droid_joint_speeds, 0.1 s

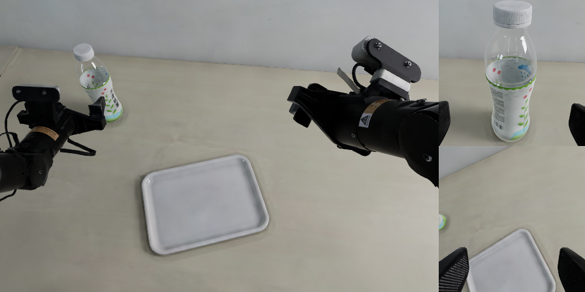R joints 27 74 -71 0 49 41, 316 -143 313, 63 30 -72, -8 -89 -44, 75. L joints 4 95 -31 0 -38 0, 416 321 169, 94 5 -32, 5 -100 -2, 100. Camera -8 -33 702, 55 7 -83, 12 -99 0

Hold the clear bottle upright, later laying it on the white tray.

[0.01, 0.00, 0.00, 0.00, 0.00, 0.00, 0.26, 0.01, 0.00, 0.00, 0.01, 0.00, -0.01, 0.00]
